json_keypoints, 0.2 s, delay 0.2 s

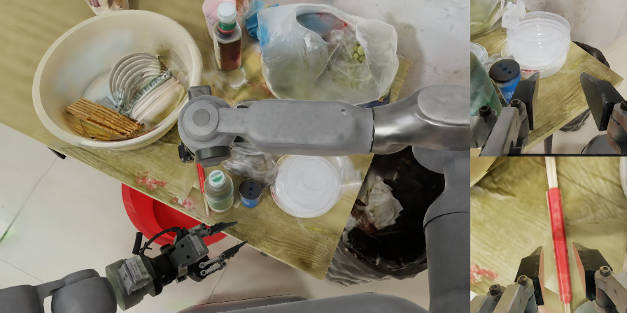R 441 70 36, 16 12 -98, 8 -99 -11, 30. L 246 4 138, 35 -84 -41, -92 -39 0, 39. Camera 108 23 962, 34 -4 -94, -11 -99 0
{"right": {"points": [421.9, 55.9, 153.2, 439.4, 95.3, 38.5, 443.5, 45.5, 33.0]}, "left": {"points": [203.5, 104.6, 186.8, 218.7, -8.0, 138.1, 273.4, 15.1, 138.1]}}

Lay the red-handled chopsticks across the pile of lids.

{"right": {"points": [422.3, 55.5, 142.1, 440.0, 94.6, 27.1, 444.3, 44.3, 21.9]}, "left": {"points": [203.5, 104.7, 186.7, 218.3, -8.1, 137.9, 273.8, 15.3, 137.9]}}
